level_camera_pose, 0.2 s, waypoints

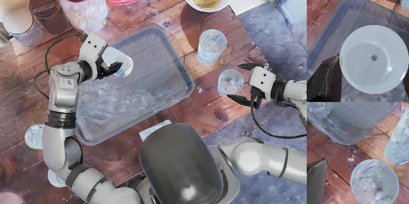R 217 833 269, -76 54 37, 35 -14 93, 79. L -115 824 331, 55 64 54, 78 -16 -61, 51. Camera 991, -1 97 25, 100 1 0
R554708317424554537535486593079 L471706333555564554578484439051

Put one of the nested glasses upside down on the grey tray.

R562714319437568537548497588079 L468716336538576553583497444010
